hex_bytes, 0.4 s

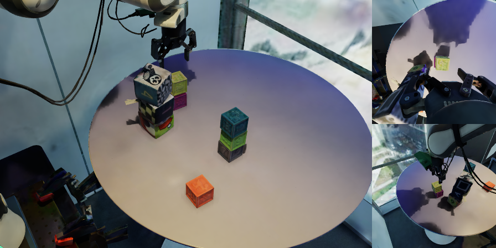R -39 647 962, -1 100 -1, 87 1 50, 87. Camera 807, 0 69 72, 100 0 0

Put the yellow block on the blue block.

7FC7FF864800800800001
